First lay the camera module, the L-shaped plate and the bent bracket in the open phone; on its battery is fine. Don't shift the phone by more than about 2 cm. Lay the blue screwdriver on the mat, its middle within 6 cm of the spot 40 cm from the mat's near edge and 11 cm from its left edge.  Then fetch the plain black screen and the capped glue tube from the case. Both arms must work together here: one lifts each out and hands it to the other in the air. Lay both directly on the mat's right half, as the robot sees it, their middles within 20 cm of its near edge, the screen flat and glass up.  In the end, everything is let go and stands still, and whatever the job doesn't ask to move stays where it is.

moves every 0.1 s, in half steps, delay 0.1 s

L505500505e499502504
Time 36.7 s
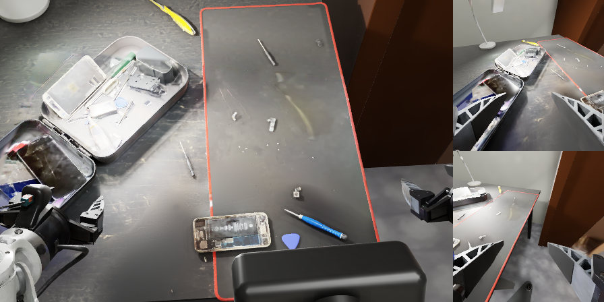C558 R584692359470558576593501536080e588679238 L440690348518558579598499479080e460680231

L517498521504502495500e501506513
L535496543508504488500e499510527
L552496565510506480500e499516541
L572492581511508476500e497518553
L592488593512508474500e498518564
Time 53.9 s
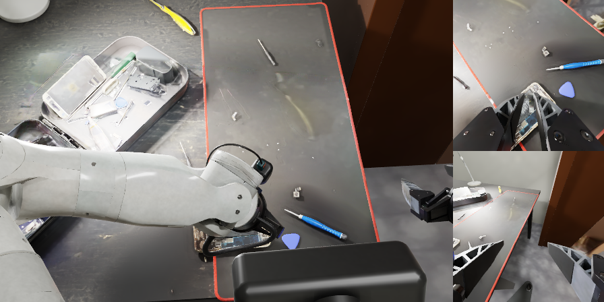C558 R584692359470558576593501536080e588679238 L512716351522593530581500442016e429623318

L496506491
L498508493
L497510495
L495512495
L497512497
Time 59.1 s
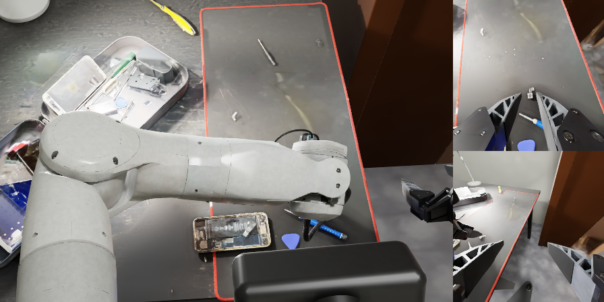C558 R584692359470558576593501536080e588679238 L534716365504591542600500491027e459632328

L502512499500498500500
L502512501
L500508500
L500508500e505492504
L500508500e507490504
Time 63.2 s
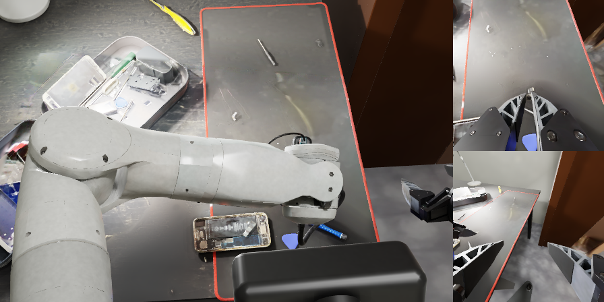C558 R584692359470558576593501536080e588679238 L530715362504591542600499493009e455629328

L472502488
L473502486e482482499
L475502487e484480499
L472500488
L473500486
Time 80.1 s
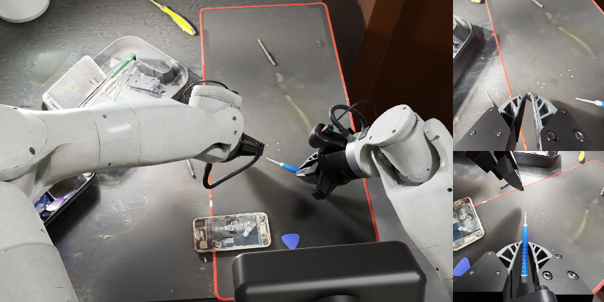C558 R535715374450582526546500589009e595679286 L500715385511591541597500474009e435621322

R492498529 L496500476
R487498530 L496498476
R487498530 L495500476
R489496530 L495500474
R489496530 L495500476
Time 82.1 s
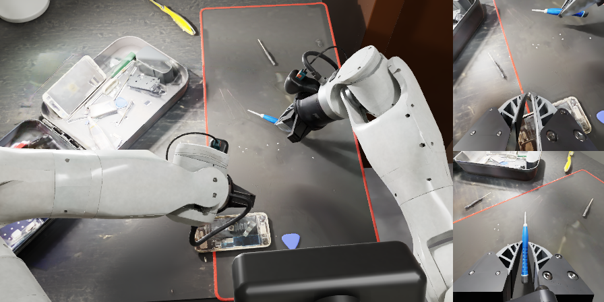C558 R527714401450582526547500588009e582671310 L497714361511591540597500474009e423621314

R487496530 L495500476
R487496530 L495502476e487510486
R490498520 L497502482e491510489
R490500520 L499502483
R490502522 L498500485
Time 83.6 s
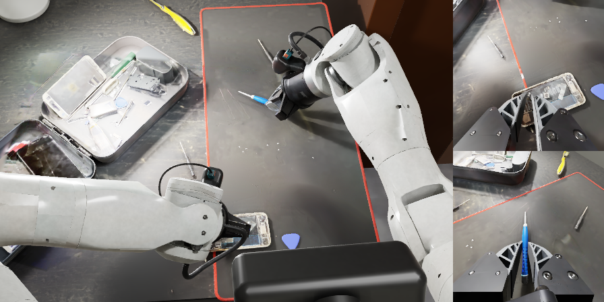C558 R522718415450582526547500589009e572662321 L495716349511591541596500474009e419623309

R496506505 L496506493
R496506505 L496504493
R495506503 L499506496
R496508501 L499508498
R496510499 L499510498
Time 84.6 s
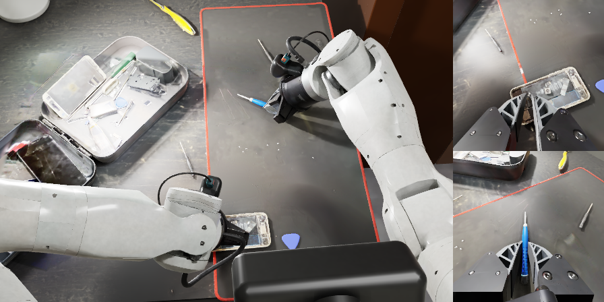C558 R522722416450582526547500589009e570661322 L494719347511591540597500474009e419625309

hold
hold
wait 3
R500500500500500500540 L500498500500500500540
R500500500500500500540 L500498500500500500540
R501478498500500500540 L498474501500500500540
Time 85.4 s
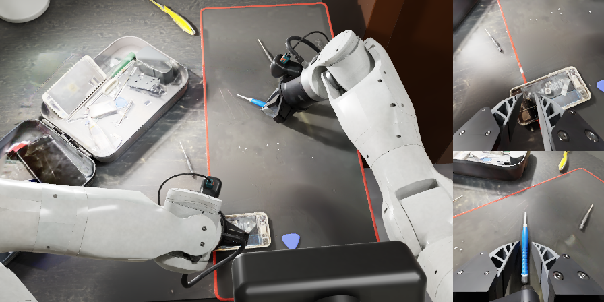C558 R522722416450582526546500589042e571661322 L494719347511591541597500474040e418624308

R499456496500500500538 L497452503500500500539
R503462490502498501525 L488458511502498499526
R504480485500494500510 L478478512501496498511
R506490479499494498500 L473488509500494500500
R504486480501496498500 L474486511
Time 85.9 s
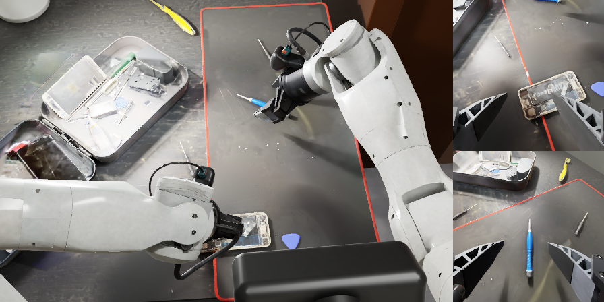C558 R520713413448582525543500590079e573662321 L490712348510591541597500476078e415621305

R504488480501494498500 L474486509500496500500
R504490480499494498500 L472488511498494499500
R505486483501494498500 L474488509
R503492488 L483490510
R505498483498496499500 L481494509500494500500
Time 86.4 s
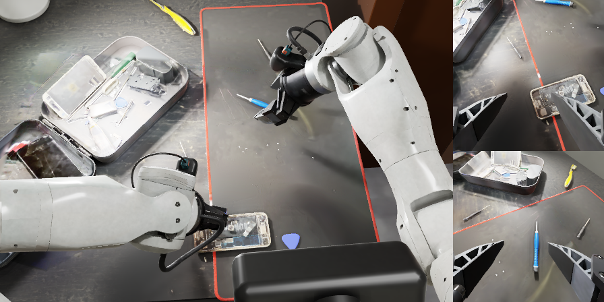C558 R520709409447582523539499592079e576664319 L484710350509591540598499479078e412619301

R501498475498494499500 L474494511499490502500
R501494475501492498500 L471494515499490502500
R501496473501492498500e527502493 L471494515500490500500
R503496474498492499500e531500494 L471494513500490500500
R509496476499492498500 L471494513500490500500
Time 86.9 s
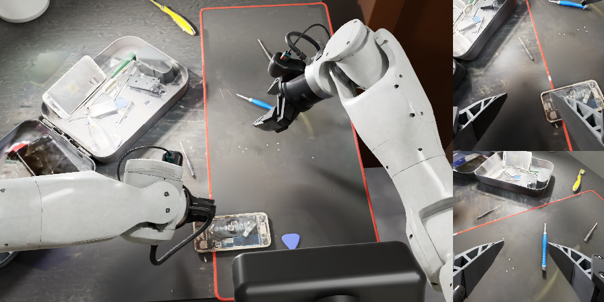C558 R519707402445582518532500595079e580665318 L478709353505591540599500487078e410618299

R505494476501492498500 L471494513499490502500
R500496477 L474494511499492502500
R501498475498494499500 L474492511500492500500
R500498471498492499500e528496496 L471494513498490499500
R501496473501490498500e532492497 L471494513498490499500
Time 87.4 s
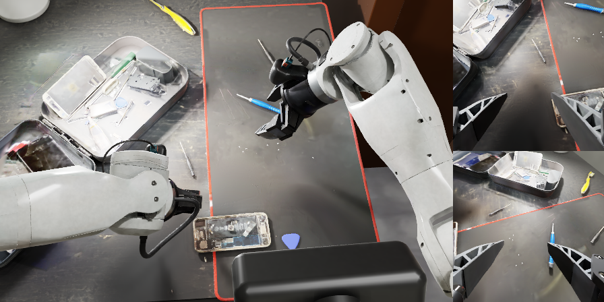C558 R518705396443581514525501597079e584665316 L471709355502592539600501494078e408617296

R509496477501492496500 L471492515500490500500
R505494476501492498500 L471492513500490500500
R500496471500490500500 L471494513499490502500
R500496471500490500500 L469494512499490502500
R501498475500492500500e530488498 L474494511500492500500e493506488
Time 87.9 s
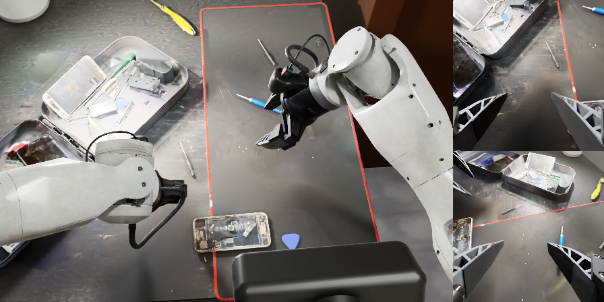C558 R518703390443582510517500599079e589664315 L464708357498592538600501503078e407617294

R498500477499492498500e531484501 L474494511500490500500e493506488
R506496479501494496500 L472496511500490500500
R498492477501492498500 L472496511498490499500
R498498472498492499500 L470496510498488501500
R497498474500492500500 L469492514499488502500
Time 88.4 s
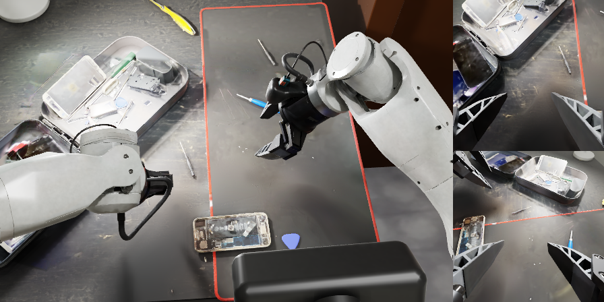C558 R516702384443582505509500600079e594662315 L458707360494593537599502511078e406617291

R496496472500490500500e525484501 L471492513500490500500
R496498472499490498500e528480504 L469492512500490500500
R504496485501494496500 L474494511500492500500
R498494485502494499500 L474496511500490500500
R492498477500492500500 L472498511500490500500
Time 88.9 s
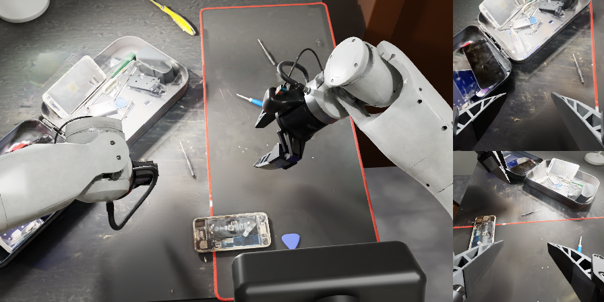C558 R515700378442582502502499600079e597660315 L451707362491593536598502519078e405617290

R491500474498490499500 L469496512499490502500
R490500476498490499500e514482508 L471496513499488502500
R488496478500490500500e516478509 L471496513500490500500
R496494484503492497500 L473498513500490500500
R493494481502492499500 L469498512498490499500
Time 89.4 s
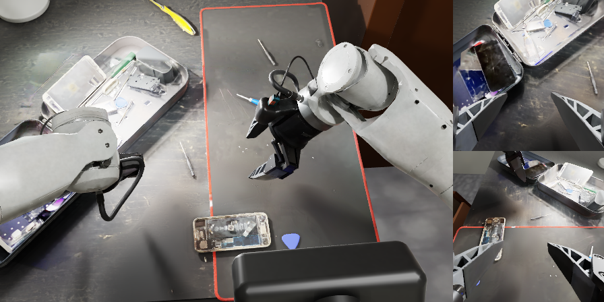C558 R511699372442582496493500600079e599658316 L444707365487593534596503528078e405617290

R493498481500492500500 L476496510500492500500
R490500483500490500500 L476496510500490500500
R485500481501488498500e502482513 L472500511498486499500
R480498482501488498500e501478517 L469500514499486502500
R487496488501490498500 L473500513499488502500
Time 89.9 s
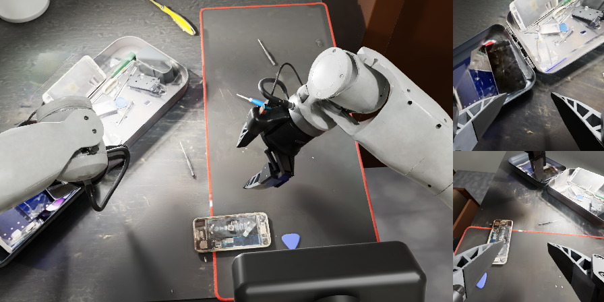C558 R507699367443582491484500599079e599656318 L437707367483593531593504537078e405617290

R485496487500490500500 L474502509498488499500
R482498482500488500500 L474502509500488500500
R482500484500486500500 L476502510499486502500
R483500487500486500500e493480517 L479504508498484501500
R484500489500488500500e494476519 L481504509498486499500
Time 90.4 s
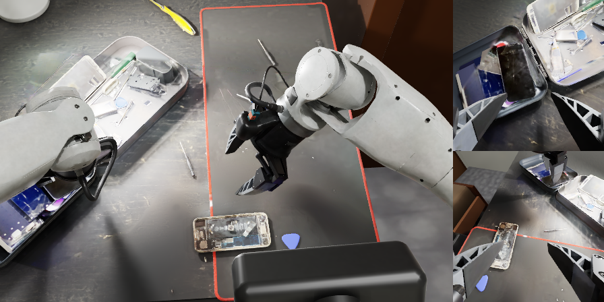C558 R503699362444581484473500596079e596654320 L431708369479594528588506548078e406617292

R488498497502490499500 L481502507498488499500
R488500497502490499500 L483502508499488502500
R488500492501490498500 L487502509500490500500
R490500493501490498500 L488502505498490499500
R489502495500490500500e494480515 L488500505500490500500
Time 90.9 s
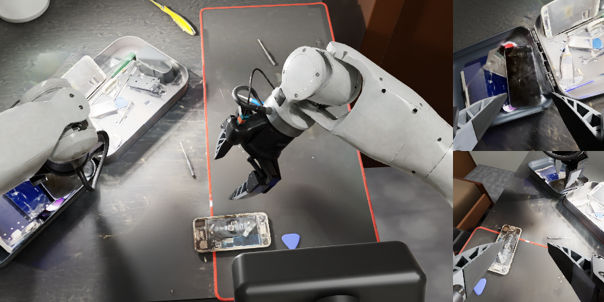C558 R500698361446582480465500594079e594651323 L427709371476594525583507556078e407617294

R491502495500492500500e496478515 L490500505500492500500
R496498501501494498500 L491502504498492499500
R494498500501492498500 L493502504498492499500
R491502495500492500500 L493500504500494500500
R493502496500492500500 L493500504500494500500
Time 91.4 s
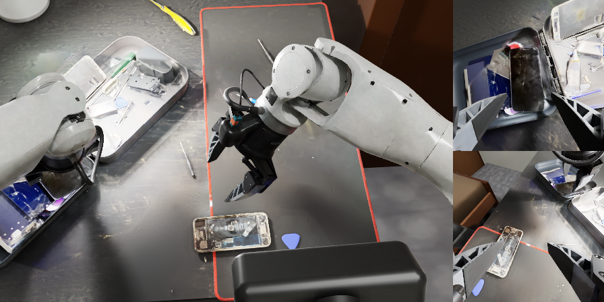C558 R497698360448582476457500590079e592648326 L424709372474594522579507561078e408618295

R495502496501494498500e497482510 L493500504500494500500
R494502498e499478510 L493500504
R496498501 L493502502500496500500
R496500499500498500500 L493502502498496499500
R493502496 L493502504498496499500
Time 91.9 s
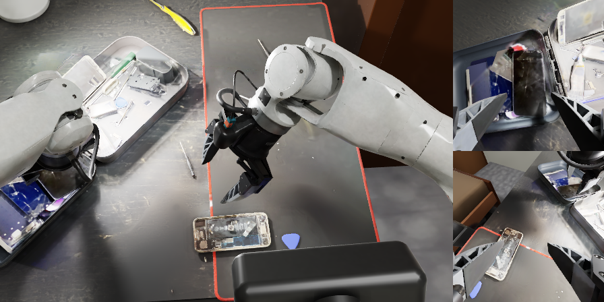C558 R496699359449582474454499589079e591645328 L422710372473594520576508565078e408618296

R493502494500496500500 L493500504
R493502494e498486508 L495500503500496500500
R497502497e500486506
R503500505
R503500503
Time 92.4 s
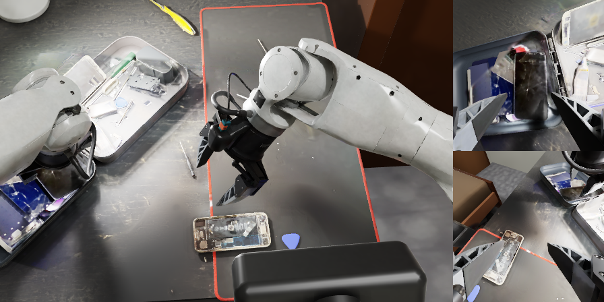C558 R494699358449582473453499588079e590644329 L420710373472594520575508566078e409618297

hold
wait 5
L499506502
L499512502
L500514500
L498512499
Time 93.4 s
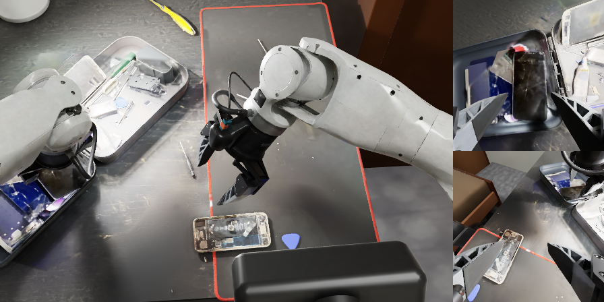C558 R494699358449582473453499588079e590644329 L421712373473594520574508566078e409619297

L498512499
L498510499
L498510499499498502500
L498510499
L499510498
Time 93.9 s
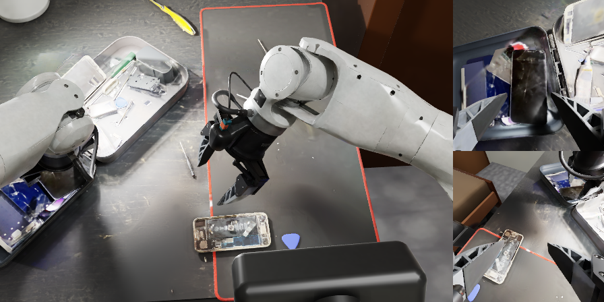C558 R494699358449582473453499588079e590644329 L421714374472594519574508567078e410620298

L499512498
L498512499
L498508499
L496508499
L498510499
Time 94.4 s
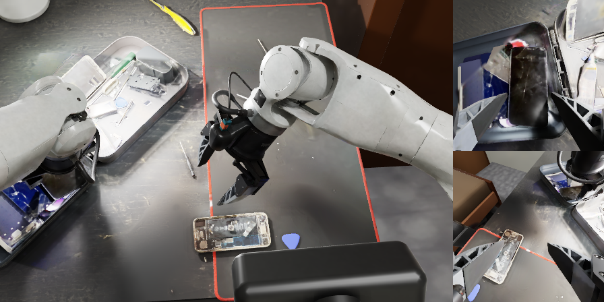C558 R494699358449582473453499588079e590644329 L421716373472594519574508567078e410620299

L497512497
L499510498
L498506499
hold
hold
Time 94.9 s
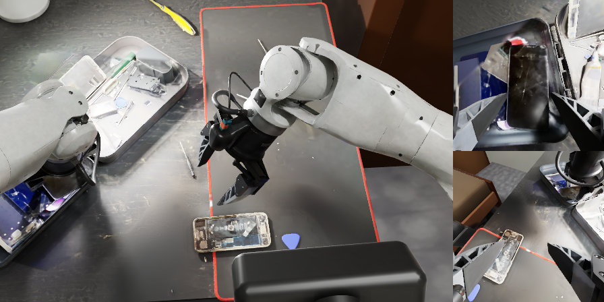C558 R494699358449582473453499588079e590644329 L421718373472594519573508567078e410621299

hold
hold
L498502499500500500481
L498500499500500500481
L499500498500500500489
L499500498500500500490
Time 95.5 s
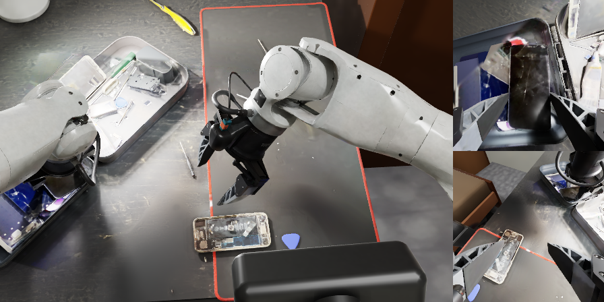C558 R494699358449582473453499588079e590644329 L420718373472594519574508567070e410621299

L499500498500500500490
hold
L500494500
L500486500
L502468501
L501456502
L502442507
L503436505
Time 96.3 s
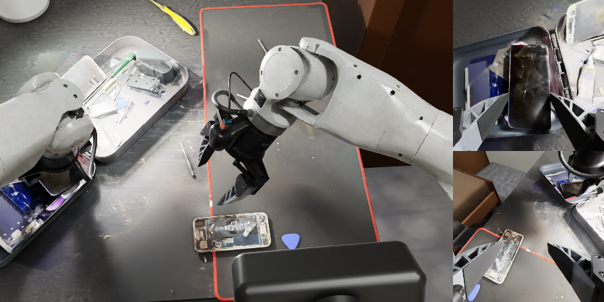C558 R494699358449582473453499588079e590644329 L420710372471594518573509567070e409619297

L505458505
L505484505
L502496501
hold
L502496501
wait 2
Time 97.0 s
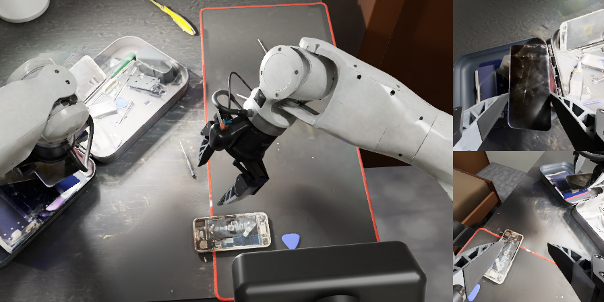C558 R494699358449582473453499588079e590644329 L420705373472594519574509567070e408616296

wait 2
L511500497500504500490
R500502500 L523500492500508500490
L527500491500512500490
L523502492500510500490
L523502492500512500490
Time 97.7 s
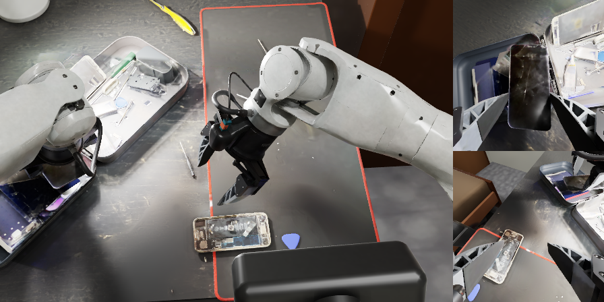C558 R494699358449582473453499588079e590643329 L426705371474594521578508562070e408616295

Re501486504 L524502490500516500490
Re502484507 L526502489501516498490
R503496505 L526504489501516498490
L524502490500516500490
L526502489500516500490
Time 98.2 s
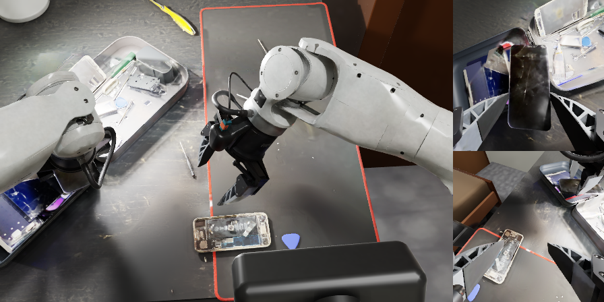C558 R494699358449582473453499588079e591642330 L432705369478594525586507550070e407616293

L526502491500516500490
L526504489498516499490
L526502489500516500490
L526502491500514500490
L526504489500514500490
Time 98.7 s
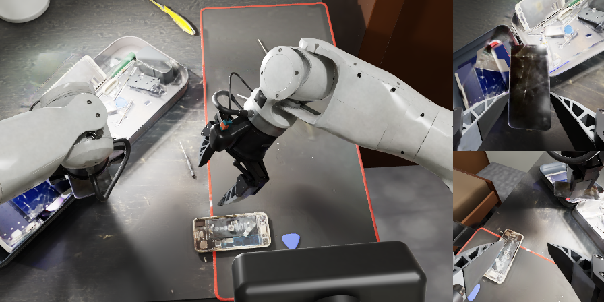C558 R494699358449582473453499588079e591642330 L439705367482595527592507538070e406616293

Re501488504 L527502491500516500490
Re500486506 L528502489499516498490
R501498502 L526502491500516500490
L524504488500516500490
L526504489500516500490
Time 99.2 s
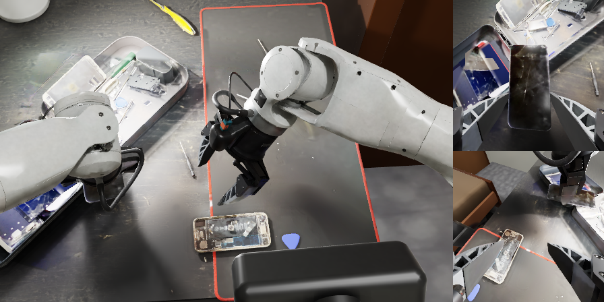C558 R494699358449582473453499588079e591640330 L446705364487595530597506524070e406616292

L526502489500516500490
L528502489501516498490
L528502489501516498490
L524504488498514499490
L526504489498516499490
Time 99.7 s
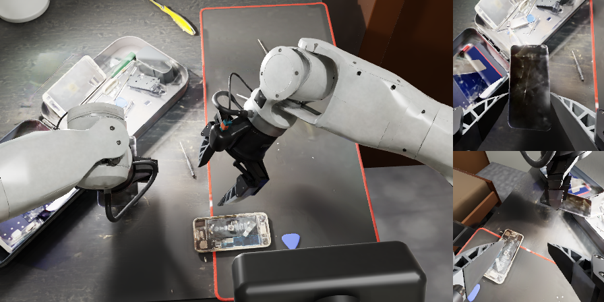C558 R494699358449582473453500588079e591640330 L453705362492595531599505511070e406616292

L529502492500518500490
L530502490500518500490
L530502490500518500490
L523502492500514500490
L523502492500516500490
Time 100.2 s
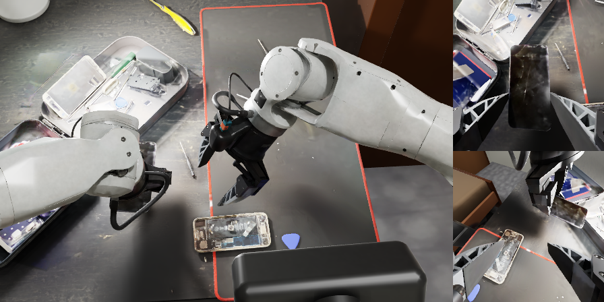C558 R494699358449582473453500588079e591640330 L460705360497595532600505496070e407616293

L527502491501520498490
Re499490504 L530502490499522498490
Re499490504 L524504490498518499490
R501498504 L525502493500520500490
L530502490500526500490
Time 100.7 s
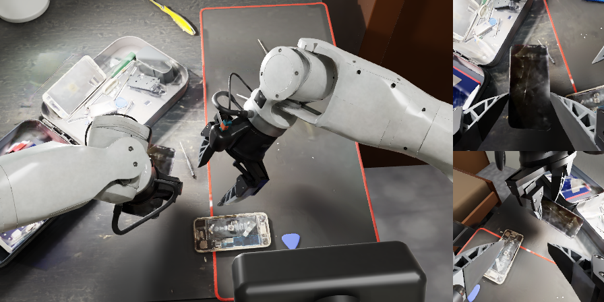C558 R494699358449582473453499588079e591639331 L466705358504595532598503478070e407616294

L528502489500526500490
L527502491501526498490
L526502491501526498490
L521504492498524499490
L519504493498524499490
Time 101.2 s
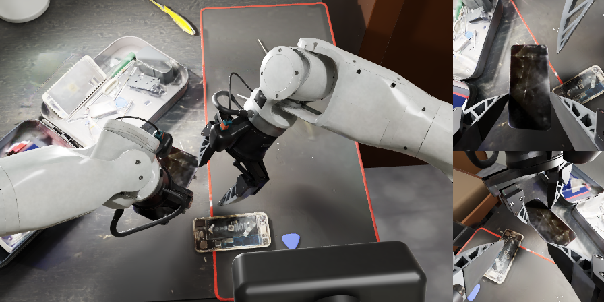C558 R494699358449582473453499588079e591639331 L473705355512595530590502456070e407616294

L516502496500524500490
L514502496500522500490
L509502496500514500490
L509502496500514500490
L511502497501520498490
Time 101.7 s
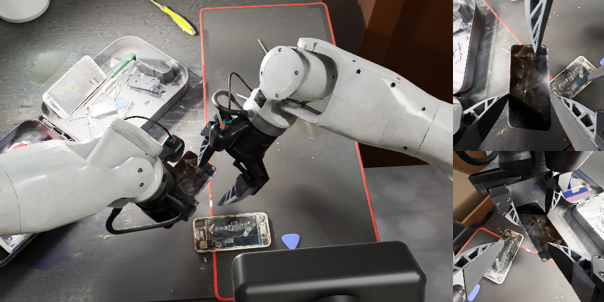C558 R494699358449582473453499588079e591639331 L477705354518595527580502440070e407615294

L509504496500520500490
L505504497498516499490e505480510
L507502498498518499490e507476512
L504500501502518501490
L506502500500520500490
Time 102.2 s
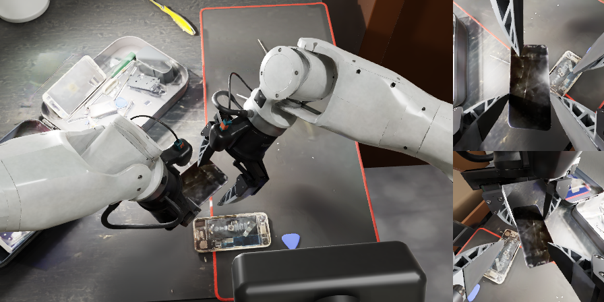C558 R494699358449582473453499588079e591639331 L480705353524594523568501427070e408612296

L507504498500518500490
L506502500500518500490
L509502496500524500490e510472515
L508502500500524500490e514468516
L499502502500514500490
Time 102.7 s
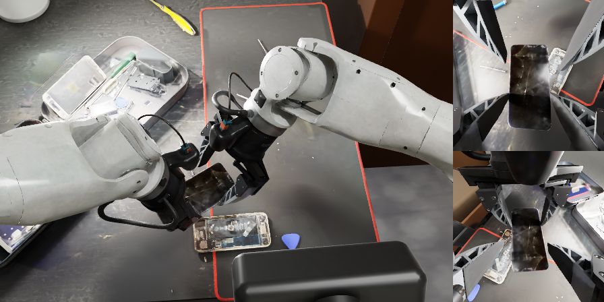C558 R494699358449582473453499588079e591639331 L483705352529594517552499415070e409609297

L499502502502508501490
L504502499500510500490
L507502498500508500490
hold
Le507490506
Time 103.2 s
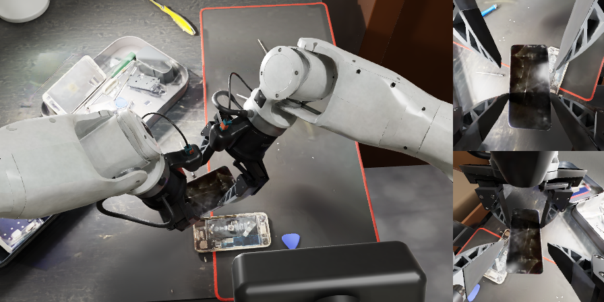C558 R494699358449582473453499588079e591639331 L483705352530594516547500412070e411607299

Le507490506
hold
hold
hold
hold
hold
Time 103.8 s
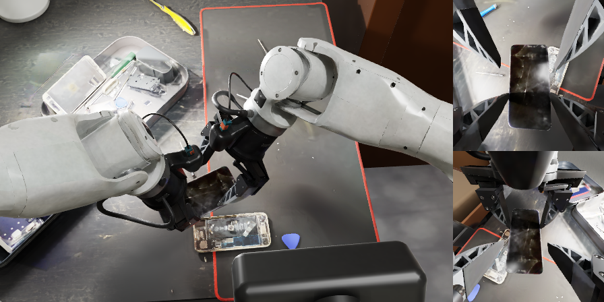C558 R494699358449582473453499588079e591639331 L483706352530594516547500412070e411606299

hold
hold
R501510498
R499520498
R499520496
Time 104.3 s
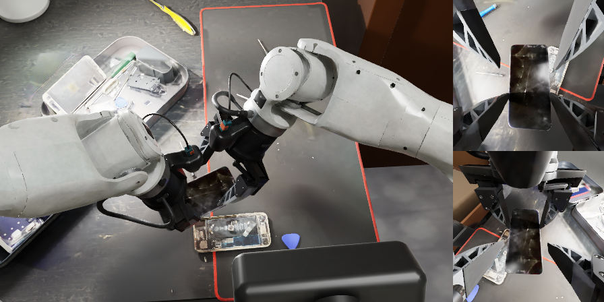C558 R494701358449582473453499588079e591639331 L483706352530594516547500412070e411606299

R501516498
R500514500
R501514498
R501512498
R501512498
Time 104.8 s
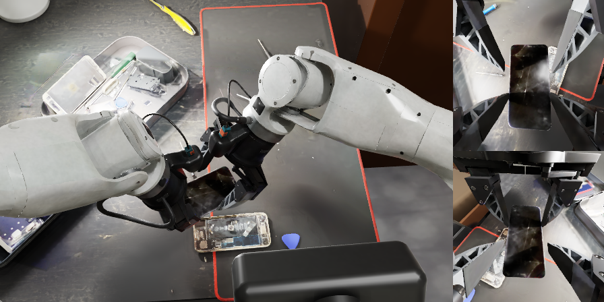C558 R494704358449582473453499588079e591641330 L483706352530594516547500412070e411606299

R501514498
R502514499
R502510501
R500504500
hold
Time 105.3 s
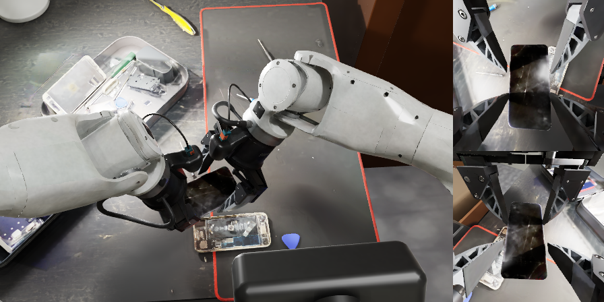C558 R494706358449582473453499588079e590641330 L483706352530594516547500412070e411606299

hold
hold
R502502499501498498481
R501502498501498498481
R500500500500500500490
R500500500500500500490
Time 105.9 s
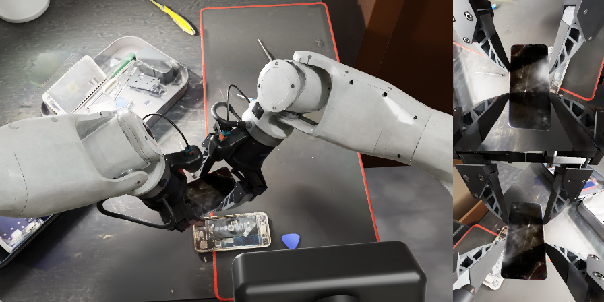C558 R494706358449582473452499588071e590641330 L483706352530594516547500412070e411606299

R500500500500500500491
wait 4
L500500500500500500514
L500500500500500500510
L500500500500500500507
hold
hold
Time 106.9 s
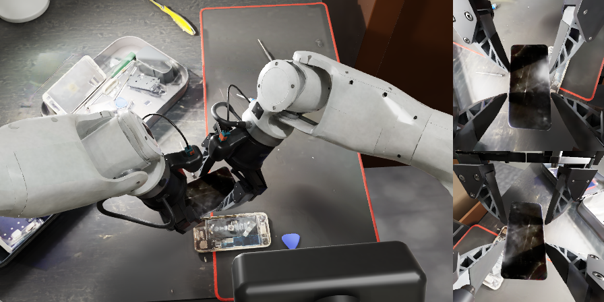C558 R494706358449582473452500588071e590641330 L483706352530594516547500412078e411606299

hold
L496488499
L490478497
L487474496
L487476496
R506500500 L482484503500496500500
R513502499 L478490510500492500500e498484493
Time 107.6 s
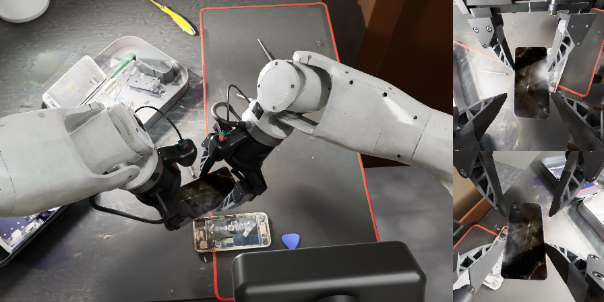C558 R494706358449582473452499588071e590641330 L481700353530594517547500412078e409603296

R516502501 L475494516500490500500e501482496
R516502501 L476492520499492502500
R516502501 L476492518500492500500
R512502501 L482494512500492500500
R514502502 L482500512500490500500
